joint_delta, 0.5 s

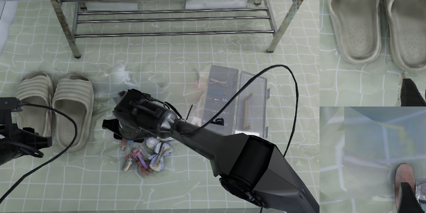R joints 55 139 -119 -2 67 67, 289 128 20, 6 9 -99, -16 -98 -9, 27. L joints 21 56 -39 -16 48 24, 237 336 168, 50 0 -86, 2 -100 1, 20. Camera 9 49 761, 45 0 -89, -1 -100 0

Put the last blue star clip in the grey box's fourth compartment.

R498502502503497498496 L500500500500500500499
